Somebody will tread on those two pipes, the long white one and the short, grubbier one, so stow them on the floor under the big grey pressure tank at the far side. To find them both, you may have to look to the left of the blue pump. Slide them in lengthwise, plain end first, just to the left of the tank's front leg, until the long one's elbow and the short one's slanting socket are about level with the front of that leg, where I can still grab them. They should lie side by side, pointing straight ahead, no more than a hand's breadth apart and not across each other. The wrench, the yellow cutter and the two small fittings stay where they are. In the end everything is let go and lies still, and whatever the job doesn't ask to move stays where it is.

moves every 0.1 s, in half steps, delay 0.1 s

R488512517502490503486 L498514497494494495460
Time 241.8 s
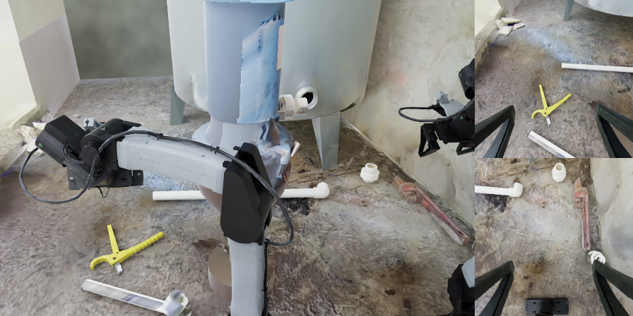C530 R622612450491589545599503514098 L428610422485555582599502516098

R475526533508482507486 L494526492489486488460
R447552569515462514493 L488558481475470476475
R421572588518444521500 L484584475465456466493
R401588598519430526500 L480602470457444459500
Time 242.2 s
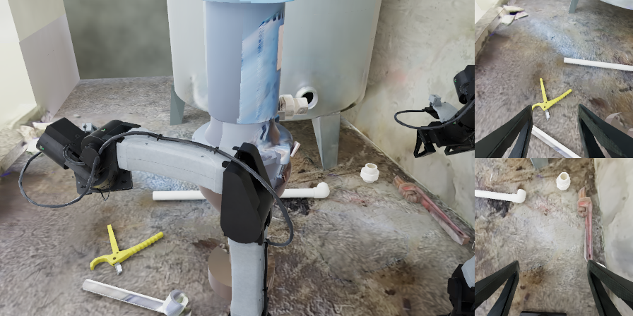C530 R619618458485585550597504522085 L427614420482562577597498524054

R391592598517422527500 L475610463452438456500
R384588596520418527500 L475612459450434453500
R383584594524416529500 L472612456449432455500
R382582593525416531500 L469606455447432459500
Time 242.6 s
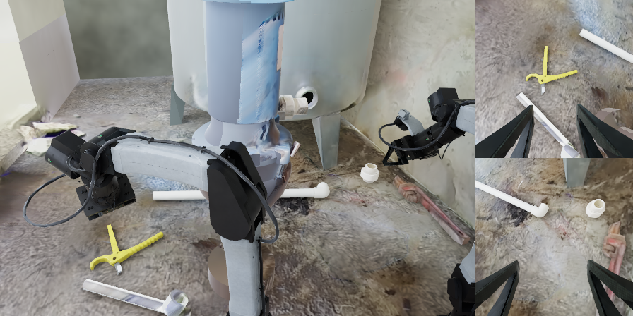C530 R606634478458576549583510555085 L426632416483583553585484551053

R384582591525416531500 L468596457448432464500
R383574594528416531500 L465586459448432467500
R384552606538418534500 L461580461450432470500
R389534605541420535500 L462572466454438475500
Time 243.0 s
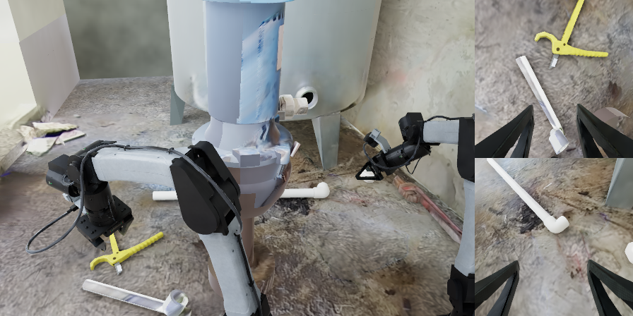C530 R591655495433567532554516582085 L425651409497597523560484578053

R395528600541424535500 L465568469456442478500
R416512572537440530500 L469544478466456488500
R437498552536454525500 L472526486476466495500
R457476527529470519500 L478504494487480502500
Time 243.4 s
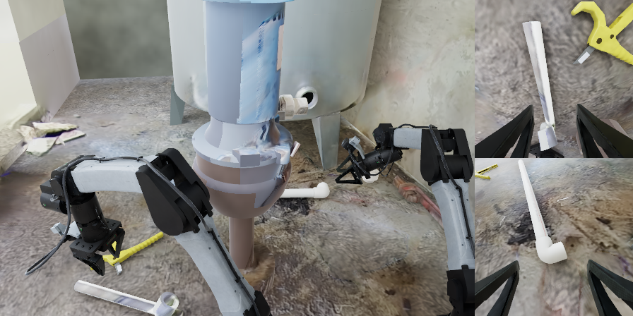C530 R579667510417555513523512596085 L422664405511599502536494593053

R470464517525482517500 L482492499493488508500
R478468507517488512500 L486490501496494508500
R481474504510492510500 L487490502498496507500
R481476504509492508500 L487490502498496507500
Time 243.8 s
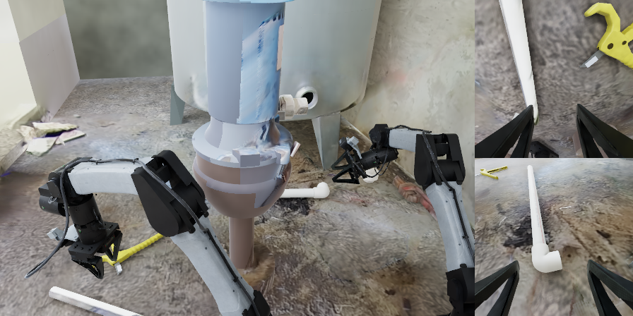C530 R577666512414550511516505599085 L421665404512599499530497595053

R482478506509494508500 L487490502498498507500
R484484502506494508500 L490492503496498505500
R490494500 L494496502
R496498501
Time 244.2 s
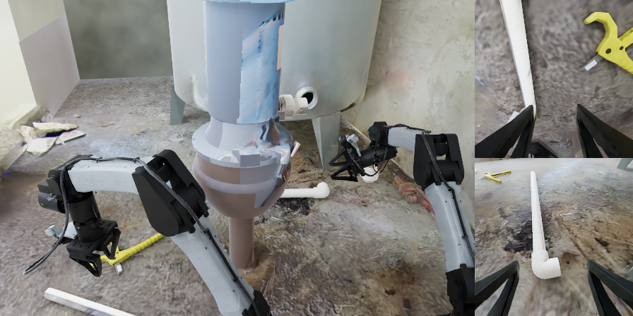C530 R575663513412547510513502599085 L420664404509600498529499596053

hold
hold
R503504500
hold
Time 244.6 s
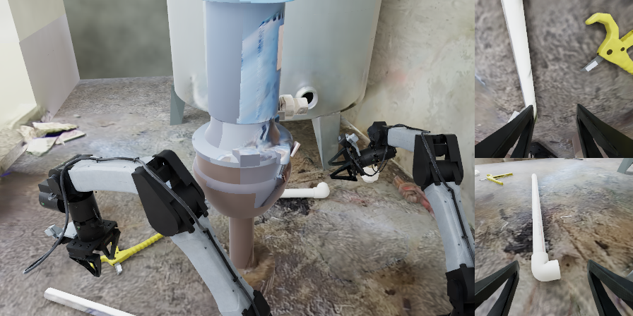C530 R574663513412546510512502599085 L419664404509600497529500596053

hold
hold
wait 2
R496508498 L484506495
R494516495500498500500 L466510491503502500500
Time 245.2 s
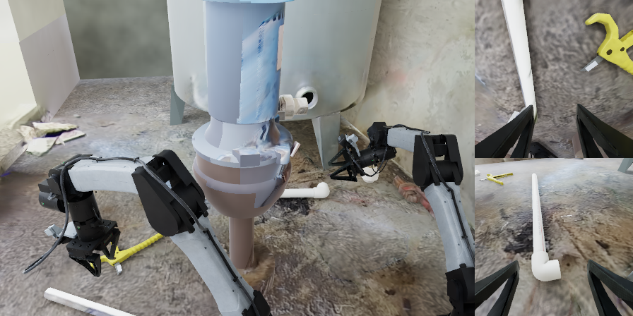C530 R574663513412546510512502599085 L419664404509600497529500596053

R483538488498490504500 L429526478
R473562477496484505500 L401536464502506499500
R465578476498482507500 L393550457500506497500
R463572477500482507500 L403558460500508497500
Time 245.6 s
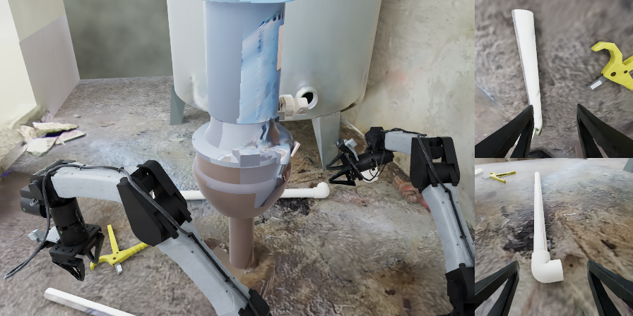C530 R572669511411545506508503600085 L407668402509600498529500596053

R469552485503486508500 L434564472500508497500
R475542493506490505500 L457568482500508497500
R482530499505494504500 L479560486499506498500
R484524499504496502500 L487552490
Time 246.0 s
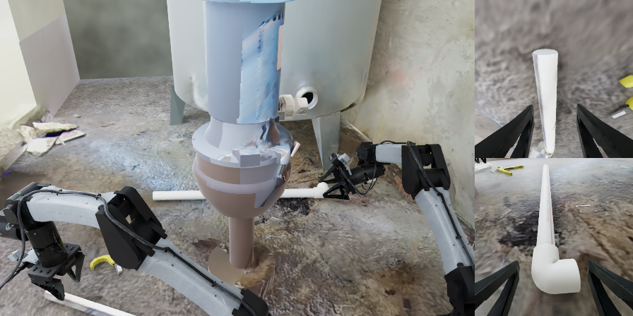C530 R568681509410543499501504600085 L397681399512599497531499595053

R487516500 L496538488
R489512498 L508530484
R493506498 L506518485
R495504496 L505510486
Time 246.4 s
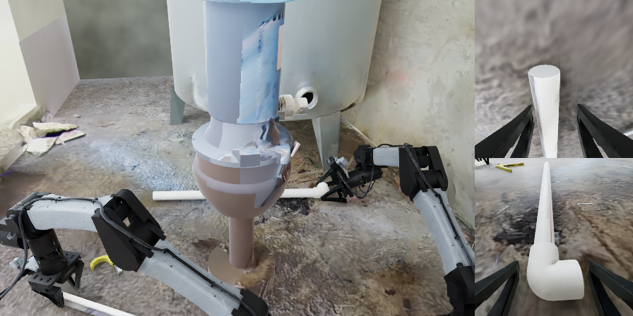C530 R567683509409542499500502600085 L396685399511599497532500595053

R495504496 L502506486
R495504496 L502506486
R495504496 L502506486
R496506495 L502504486
R496506495 L503502488
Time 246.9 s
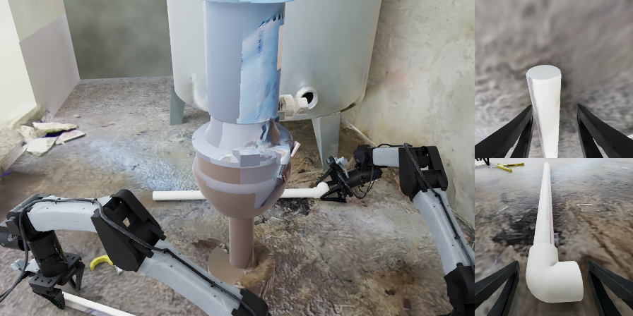C530 R566682509409542499500501600085 L397686399512599496532500595053

R498506494 L498498491
R501506494 L499494496
R501508494 L499494496
R502506496 L499494496
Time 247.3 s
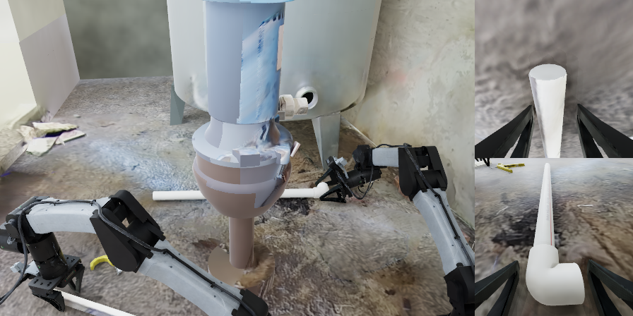C530 R566683509409542499499501600085 L397687398512599497532499595053

L499494496
L499494496
L500496497
L500496497
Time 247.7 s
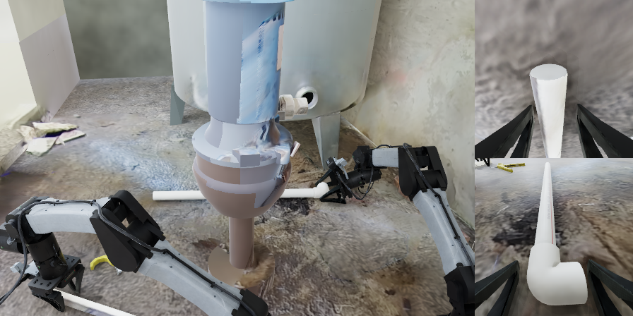C530 R566683509409542499499502600085 L397687398512599496533499595052

L500496500
L500496500
L498496501
R500500500500498500460 L498496501500500500460
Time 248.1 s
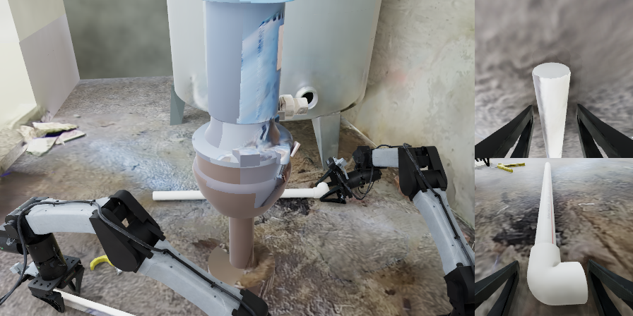C530 R566683509409542499499502600085 L397687397513599496532499595052

R500500500500498500460 L498496501500500500460
R501498504503500500460 L497496502501500502469
R499496506504500502460 L495496504501500502475
R501498504503500500460 L498496504501500502475
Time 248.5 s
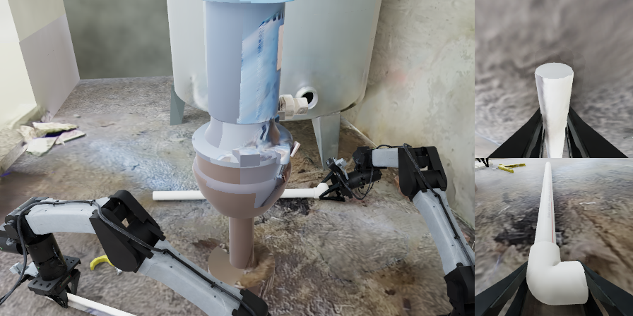C530 R566683508409542498499503600055 L397686397512599496532500595025

R501498504503500500460 L498496504501500502475
R498490504 L498482504
R495482504503504500490 L501468504
R491470504502516499490 L510440507
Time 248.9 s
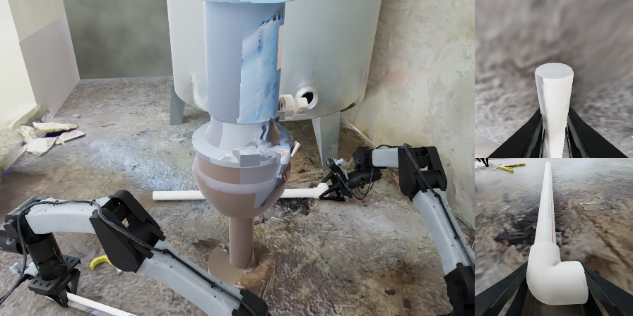C530 R566684509409542498499502600055 L397685397512599496532500595025

R487456500496526498490 L523422511
R483448500489538496490 L518408524518492507490
R478442501484546495490 L503394540535482514490
R478440504479556496490 L506390565554474512490
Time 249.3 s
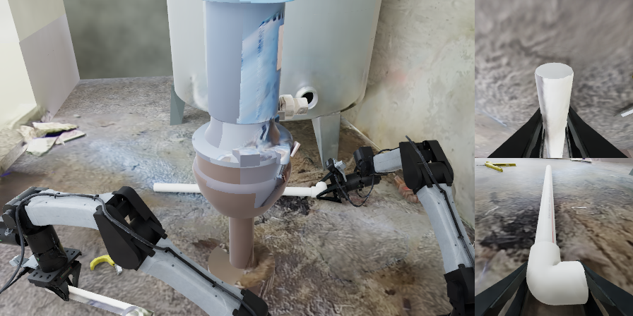C530 R564683510409540510509494599055 L399677397513599498531498595025

R484436512480562497490 L518402581566468506490
R492436523483568498490 L523426595571468495490
R498436531486572498490 L527444607571470485490
R502436536490576500490 L525462621570474480490
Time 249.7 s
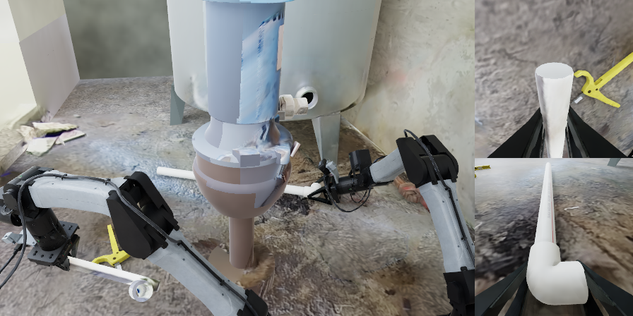C530 R558682508414542528531499595055 L398663407504596527520473594025

R505436541493578500490 L527472630569478476490
R515438546496582501490 L530470637568484474490
R525436551500584500490 L535464648570488473490
R537438557502590499490 L537460654570494473490
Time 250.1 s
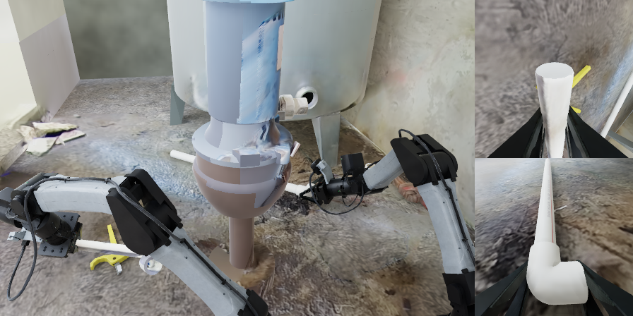C530 R553682508424545547554503584055 L397663424503583555508445583025

R550438560504594499490 L543460652569496469490
R559440563507598500490 L545462648565500467490
R568442564507600500490 L549468643560502463490
R573440575508598501490 L552476641555506459490
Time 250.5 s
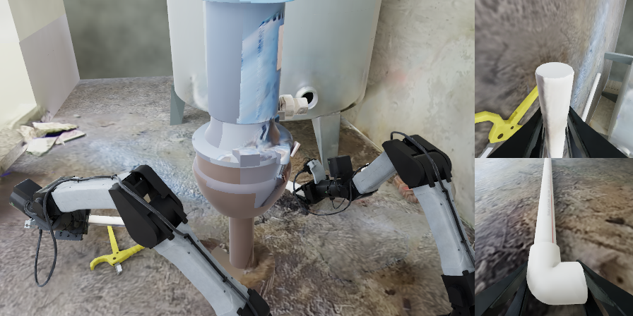C530 R550683511442549565576503565055 L396660446502562578506422562025

R573438585511592502490 L556492635548510454490
R568440609515582504490 L559510626541514452490
R563452622517574502490 L561534616533516448490
R554464627515558504490 L562546603528518447490
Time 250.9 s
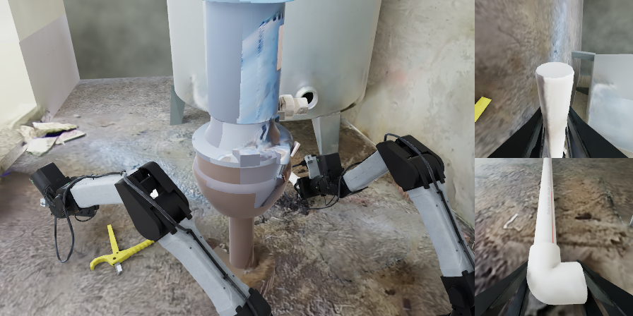C530 R554683520467552579592500538055 L398652469505537593507407537025

R548462629516544505490 L560544595525520449490
R547468624516536505490 L561540589521520452490
R500500500500500500490 L500500500500500500490
R500500500500500500490 L500500500500500500490
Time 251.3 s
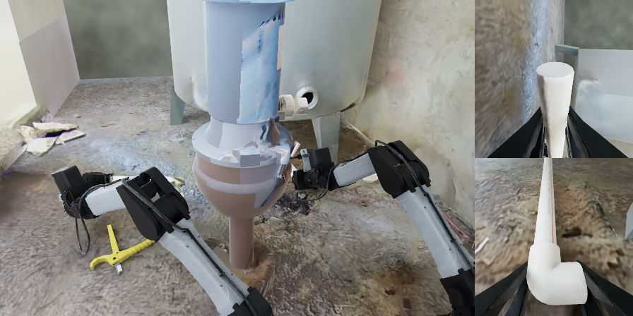C530 R553684534476550583596500528055 L403655483514522597498403522025

R510502480 L490478497507500512490
R510500487495502496490 L496468505510502510490
R510500487495502496490 L511482504503504500490
R510500487495502496490 L511482504504504502490
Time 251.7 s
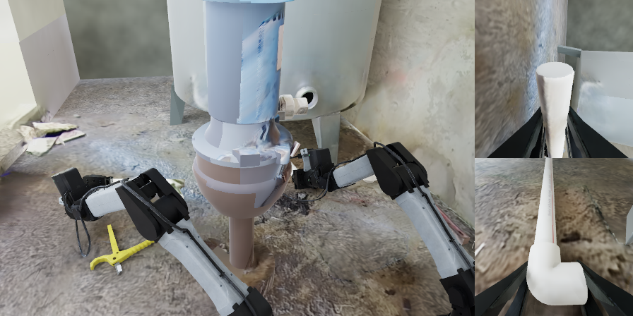C530 R553684535475548584596500528055 L401656483512522597500403523025

R516490491493506498490 L514482509506506498490
R518478494490508497490 L518482514508508497490
R526468508493512498490 L529486526510510490490
R535460527494518499490 L536492535511512484490
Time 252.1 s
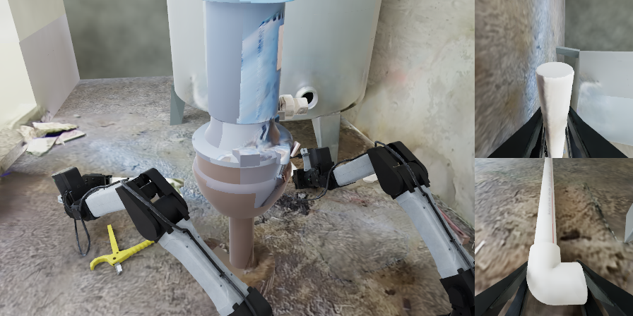C530 R554684534476551582596499528055 L401654483511520597502402520025

R542460543498522501490 L549504546511516477490
R547462557502526503490 L558520554509518468490
R554470572508528504490 L558536554507520465490
R560476577510530503490 L552548553504518462490
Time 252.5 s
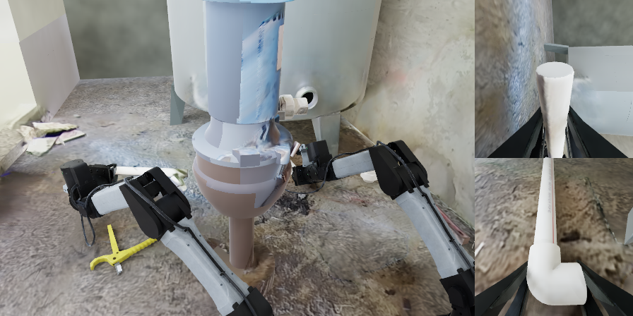C530 R554683536478557579596499528055 L405648489515510598502401510025

R562478576510530503490 L545544547504516465490
R558478574511530502490 L538532541503514468490
R555484564512528503490 L531524532501512474490
R552492556514526502490 L523522525499510478490
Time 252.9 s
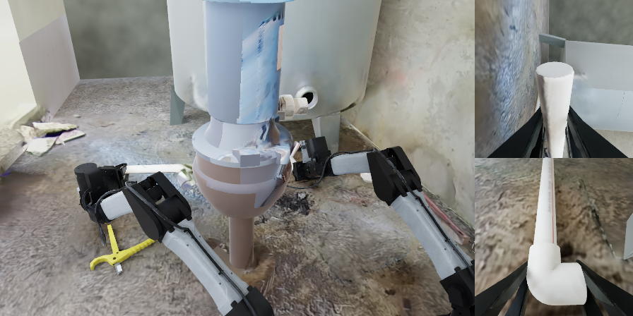C530 R556684543480558579597500524055 L410651496521503598491401505025

R548494544511522502490 L518524517498508484490
R546496535510522500490 L515526514499508488490
R546496528507520500490 L514528512497506490490
R546496525506520498490 L514530512497506492490
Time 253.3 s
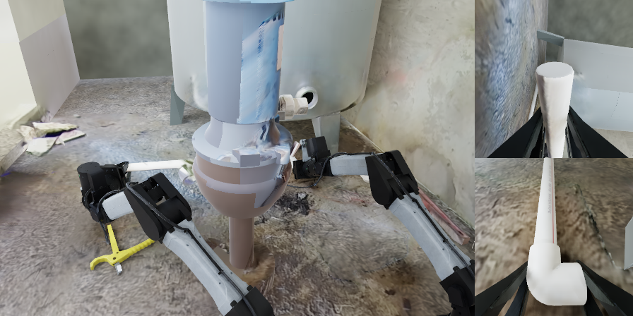C530 R556684547481555581597501522055 L411651497522501597486401504025

R546496525506520498490 L513528510497506492490
R546496525506520498490 L514528512497506492490
R547496523506520498490 L513526508498506494490
R546496521506518498490 L509516506
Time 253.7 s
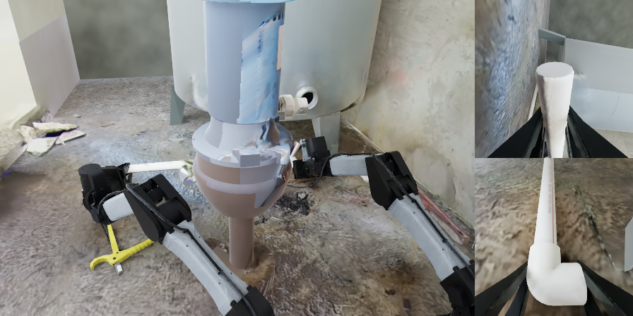C530 R556684547481555581598501522055 L412653498524502597484401505025

R544496519506518498490 L504504502
R543496518506518498490 L500494500
R539496516503516498490 L497494500
R530496510502512499490 L499496498
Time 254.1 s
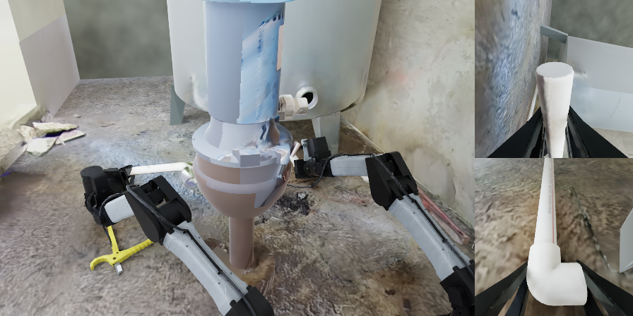C530 R558684549484553583598501519055 L413655498526502597483402506025

R519496506502508499490 L499496498
R506498501
R495498496
R489496496
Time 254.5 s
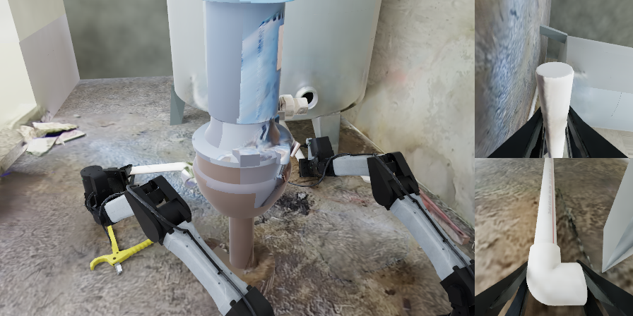C530 R563684551489553584599500513055 L413654498526501597483402506025

R488498494
R488498494
R489498496
R489498496
R489498496
R489498496
R489498496
R491498494
R495498496
R496498498
R496498498
R496498498
R496498498499498498514
R499498498499498498512
R499498498500498500510
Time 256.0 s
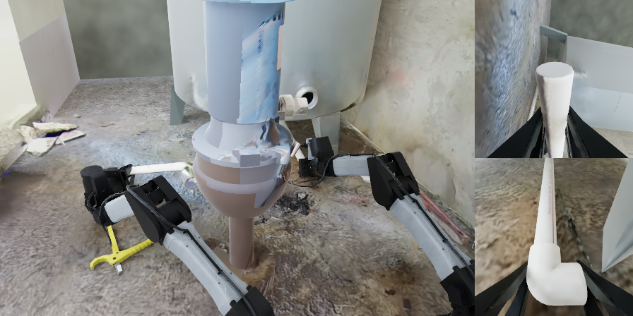C530 R563684551490553584599499512061 L413654498526501597483402506025

R494496499
R493492500
R491488502
R490480500
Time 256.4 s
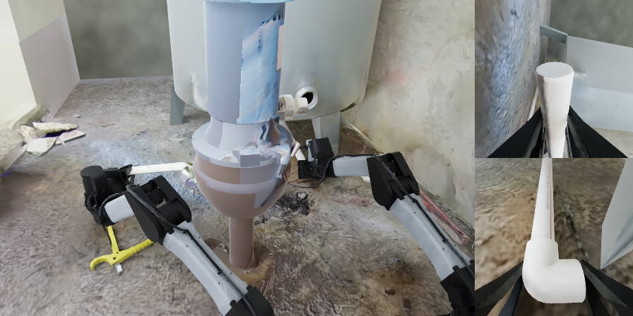C530 R564685550491554584599498512066 L413655498526501597483402506025

R489472498
R488454491501498502506
R486436485501498502506
R474406472509494498507
R459380461518488494505
R429374448536478481509
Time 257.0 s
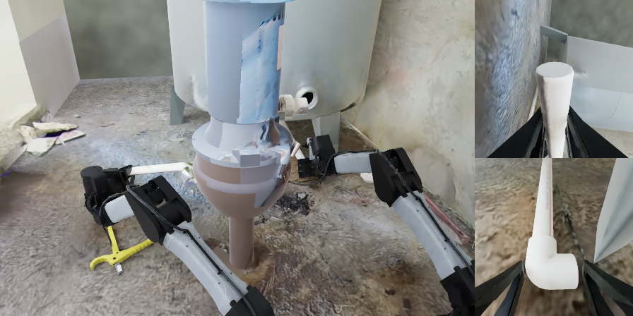C530 R564681547491555583599497513074 L413655498526501597483402506025

R407382439547470470506
R394412427553462453500
R392444421554460442500
R392460421558458434500
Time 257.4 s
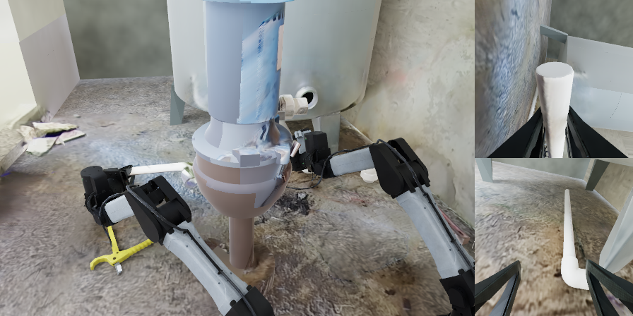C530 R548663538480530593595481526081 L413655498526501597483402506025

R393460423562458429500
R390454422565458429500
R383456420566456428500
R376472413565454429500
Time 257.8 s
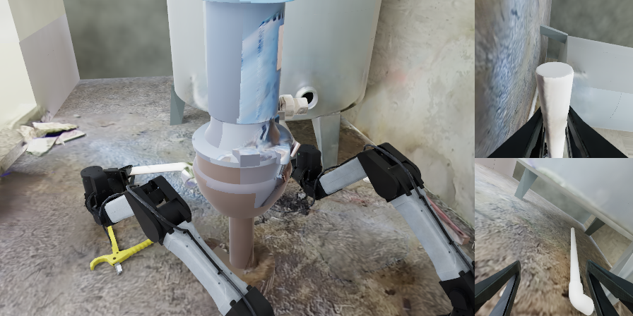C530 R530653525463501593574439530081 L413655498526501597483402506025

R368492406563452431500
R365516399560454430500
R363540393559454431500
R361558387557456433500
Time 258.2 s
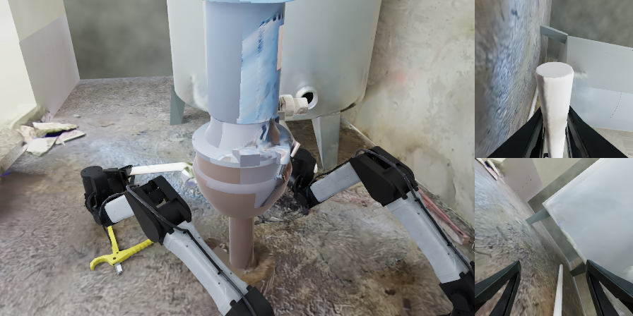C530 R513645513444486582550415519081 L413655498526501597483402506025

R361558384558456437500
R361546384560456440500
R361528384564454445500
R369516391563456451500
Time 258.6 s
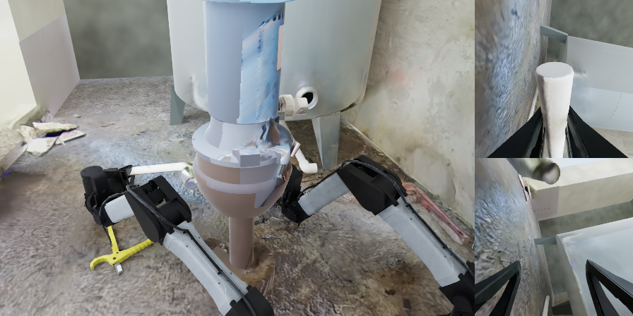C530 R493652496423487563517402501081 L413655498526501597483402506025

R378514396561458455500
R406518418548466467500
R432520438537474475500
R458524464522484486500
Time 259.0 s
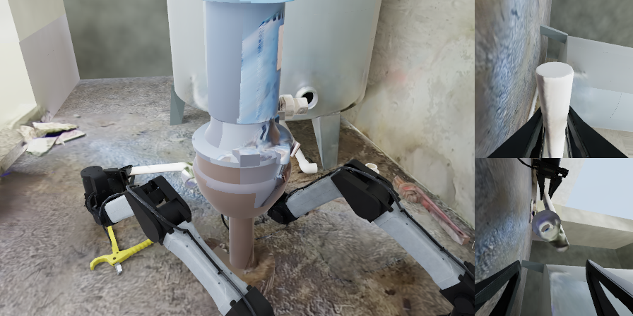C530 R476651481411491544498403476081 L413655498526501597483402506025

R474522482513490490500
R482522489506494495500
R483520490503494498500
R483518490
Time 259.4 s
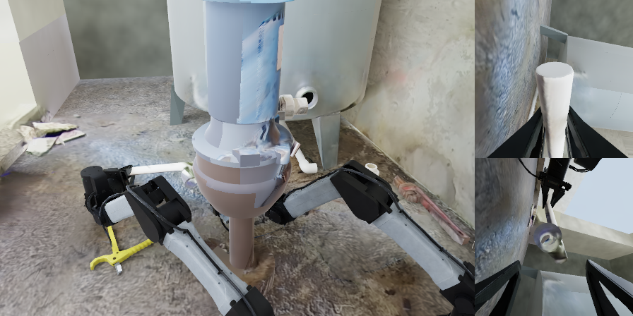C530 R474652479409493540494405469081 L413655498526501597483402506025

R483518490
R487518490
R491512492
R496502495
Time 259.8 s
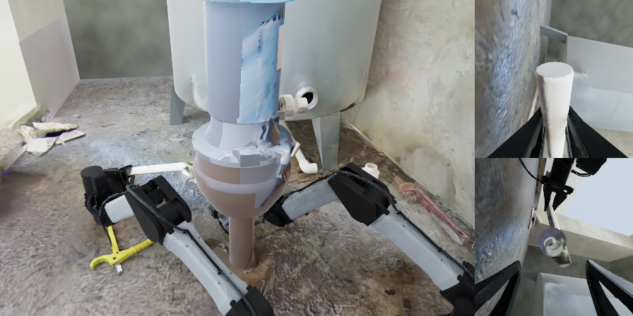C530 R473654478408493538494405469081 L413655498526501597483402506025

hold
hold
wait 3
R492494506500502500506
R486490511499502498506
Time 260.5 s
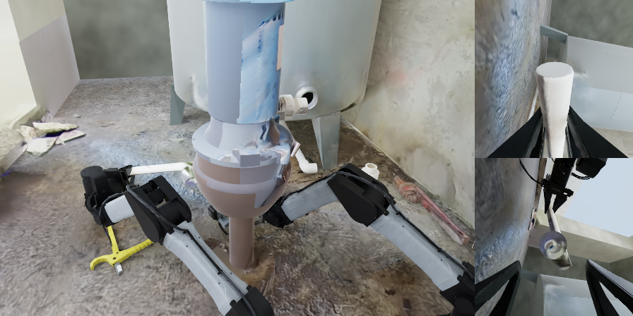C530 R472654478408493538494405469083 L413655498526501597483402506025

R476486518
R471488521498502494500
R464494522498504494500
R463496520500504493500
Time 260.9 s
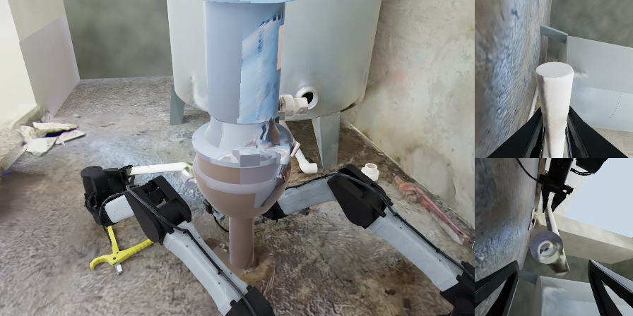C530 R468651481408495538492405470087 L413655498526501597483402506025

R462500516
R465506516
R472512516
R476518515
